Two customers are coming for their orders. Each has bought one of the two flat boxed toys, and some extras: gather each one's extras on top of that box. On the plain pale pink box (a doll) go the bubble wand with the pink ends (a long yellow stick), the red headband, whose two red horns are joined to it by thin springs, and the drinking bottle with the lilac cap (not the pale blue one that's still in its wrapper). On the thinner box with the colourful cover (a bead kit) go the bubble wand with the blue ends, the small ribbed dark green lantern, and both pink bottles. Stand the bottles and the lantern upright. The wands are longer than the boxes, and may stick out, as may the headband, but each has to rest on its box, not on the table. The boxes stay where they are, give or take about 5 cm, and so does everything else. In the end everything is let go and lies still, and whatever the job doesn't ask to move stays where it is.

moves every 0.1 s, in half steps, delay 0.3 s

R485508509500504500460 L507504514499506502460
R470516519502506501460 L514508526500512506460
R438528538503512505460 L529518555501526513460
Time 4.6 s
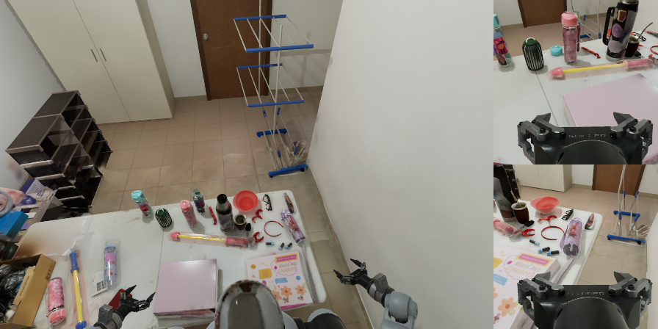C548 R606795355461557572588499548102e594765221 L377798330524560576596499471102e414765205

R421536549503518505467 L540526577500536516473e405478545
R397538562504518507479e435538510 L549530598499546518485e380470570
R387540569504522507490e436538514 L555538605497550520494
R380540572504522509500 L554538609496550522500
R375536573503520511500 L554536609498550522500
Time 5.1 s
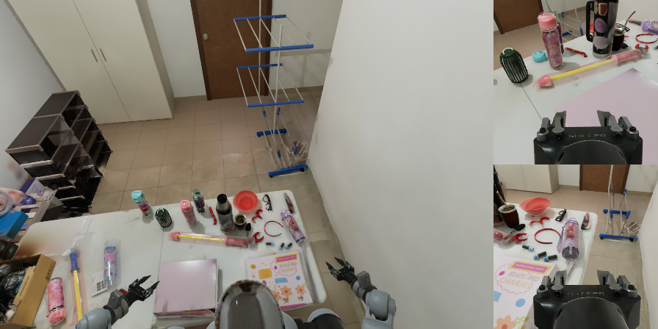C548 R595803364470556577593500537047e584772223 L384802344535562570586508450050e400763213

R383536577504522509500e429542541 L546534601499546520500
R382536579503522511500e434536545 L542534592497542518500
R380546572499520510500 L536530582497538518500
R384548573498520508500 L532526575498534516500
R379544574494518507500e472532573 L531524572498532514500
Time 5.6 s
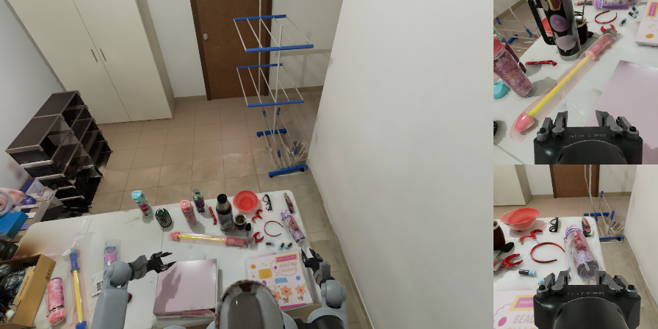C548 R568814382485553584599505515041e566782231 L399810371549571550553521418047e376756244

R379542574493516504500e497532588 L533524571498532514500e511500617
R376530571486514498500 L536526576498534514500e520494627
R373522568479512494500 L533528579498536516500
R380508572477510492500e553518690 L539536579496536515500
R395510569476508490500e548502701 L542540577496534514500
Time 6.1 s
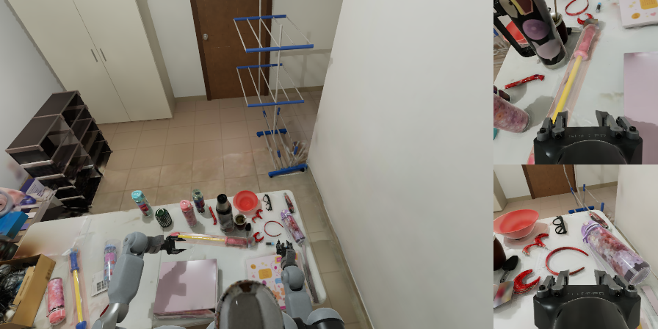C548 R541826400500557582599509494041e555790250 L409816391552579532519526405047e375755276

R442514563481504487500e521490655 L530540551496520509500e535478586
R465512555492498492500 L518540525497508505500e513478545
R496518524 L498528506
R497508505 L499510502
L498498501
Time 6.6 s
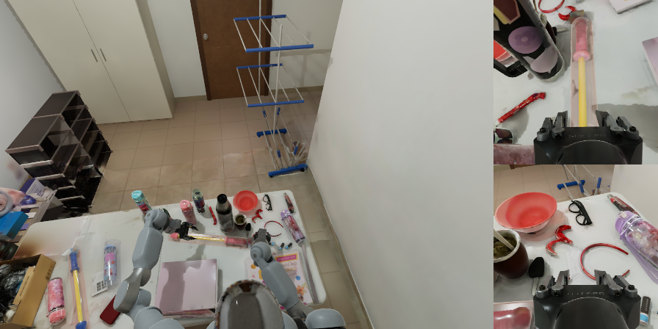C548 R517829416510571570599502484041e557793286 L420824408549585517490525404047e386754305

hold
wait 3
L508514502
L516526502
L529548501
L534562503
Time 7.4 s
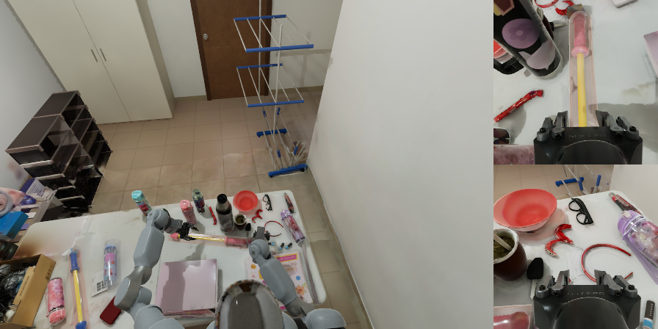C548 R517831417511571569599501484041e556793290 L420827409549586516489525404047e387753307

L532558502e517506513
L524548502498498499500e511502511
L513534506
L514526504
L510520503500500500460
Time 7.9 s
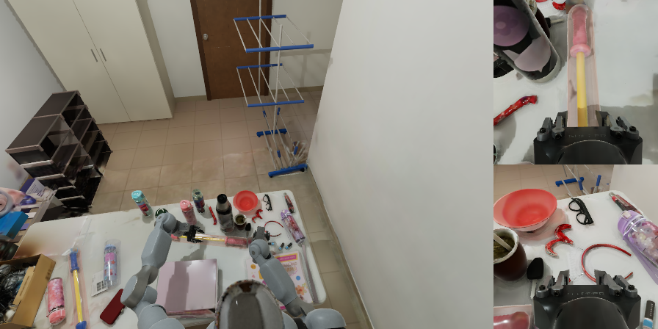C548 R517831417511571569599501484041e556793290 L428838410549586516489525404047e391756309

L508516502500500500460
L504510501500500500465
L502506499500502500484
L502506499500502500483
L502506499498500499483
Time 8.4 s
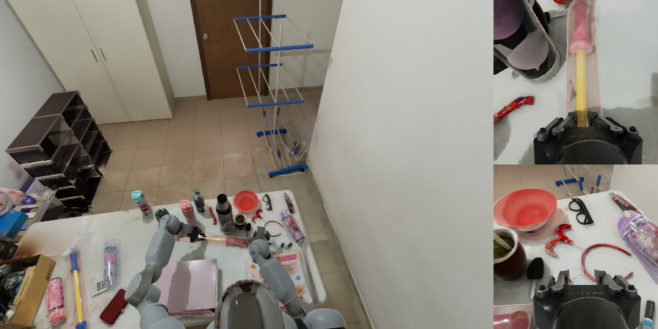C548 R517831417511571569599501484041e556793290 L430843411549586517490524404018e393757310

L499492496
L498478493
L490458485502496501490
L483446479502494499490e451482460
L483456477502496499490e454480463
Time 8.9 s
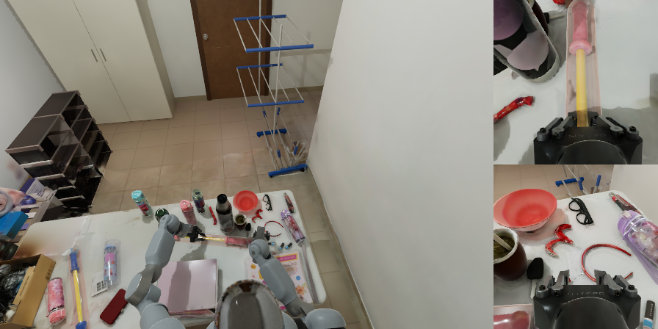C548 R517831417511571569599501484041e556793290 L430842410549586516490524403018e392756310

L487468480502496501490
L501486488
L505494497
L505496503
L503496503
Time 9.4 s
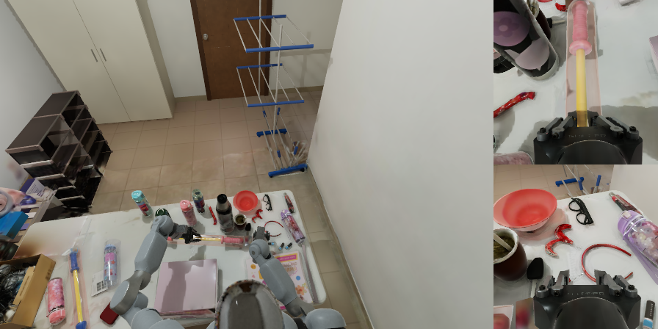C548 R517831417511571569599501484041e556793290 L425833405548586519495524403018e384753302

L503496503
L503496503
L503496503
L503496503
hold
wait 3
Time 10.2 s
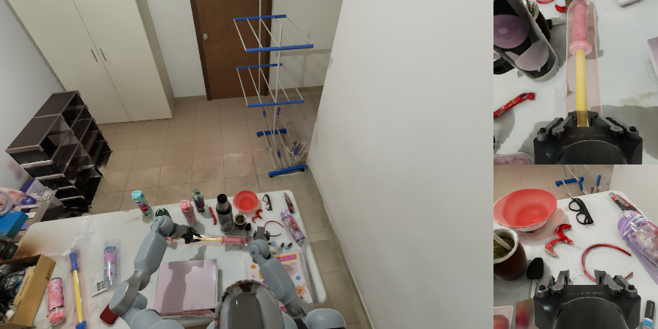C548 R517831417511571569599501484041e556793290 L425833405548586519495525403018e382752300

L489490487500496500490
L478478474500494500490
L456464449501488502490
L448452432502482501490
L440446412502478501490
L441444404502476501490
L453444397501474502490
L466444400499472502490
